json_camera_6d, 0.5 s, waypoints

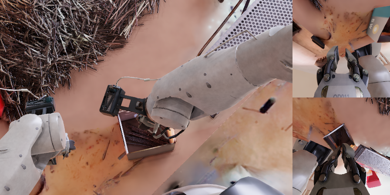R -12 44 1199, -30 15 94, 30 -92 24, 2. L -216 136 1190, 0 25 97, 98 -20 5, 20. Camera 1383, 0 -25 -97
{"right": {"position": [-0.012, 0.044, 1.199], "rotation": [-0.904, -0.357, -0.235, 0.302, -0.923, 0.239], "gripper": 0.002}, "left": {"position": [-0.216, 0.136, 1.190], "rotation": [-0.210, -0.947, 0.242, 0.978, -0.204, 0.049], "gripper": 0.020}}

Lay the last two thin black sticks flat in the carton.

{"right": {"position": [-0.028, 0.051, 1.199], "rotation": [-0.910, -0.356, -0.211, 0.304, -0.921, 0.242], "gripper": 0.000}, "left": {"position": [-0.216, 0.136, 1.190], "rotation": [-0.209, -0.948, 0.241, 0.978, -0.203, 0.050], "gripper": 0.020}}
